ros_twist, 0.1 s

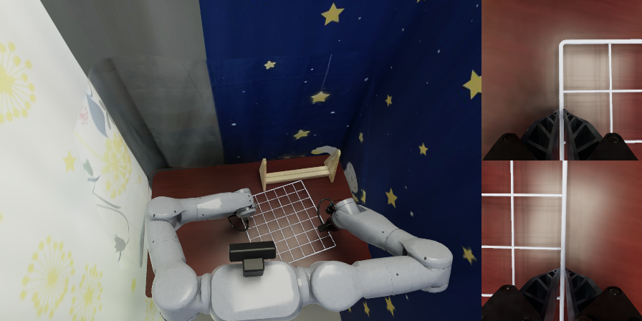R 287 -376 48, 11 3 -99, 26 -96 0, 4. L 385 11 44, 21 6 -98, 26 -97 0, 4. Camera -111 34 1286, 54 -3 -84, -7 -100 -1

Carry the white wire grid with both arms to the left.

right_twist: {linear: {x: 0.009, y: 0.000, z: 0.025}, angular: {x: 0.00, y: -0.02, z: -0.01}}
right_gripper: {position: 0.000}
left_twist: {linear: {x: 0.007, y: -0.003, z: 0.025}, angular: {x: 0.00, y: 0.00, z: 0.00}}
left_gripper: {position: 0.000}
